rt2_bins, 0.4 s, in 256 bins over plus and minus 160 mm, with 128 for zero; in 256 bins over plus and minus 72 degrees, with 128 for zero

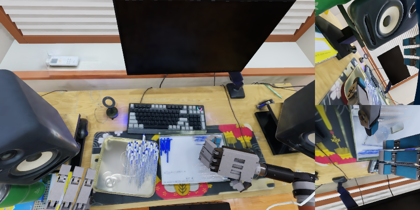R 433 -36 44, 64 -18 -75, -59 -74 -32, 16, tips -98 -65 137, -97 -108 134, -60 -105 115, -35 -120 111. L 324 483 111, 93 1 -37, 37 0 93, 144, tips -104 36 147, -157 205 127, -127 222 126, -95 235 127. Camera 303 252 722, 49 -6 -87, -4 -100 5

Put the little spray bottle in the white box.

0 129 127 125 127 127 128 229 128 128 128 128 128 128 128 128 128 128 128 128 128 128 128 128 128 128 1 128 128 128 128 128 128 128 128 128 128 128 128
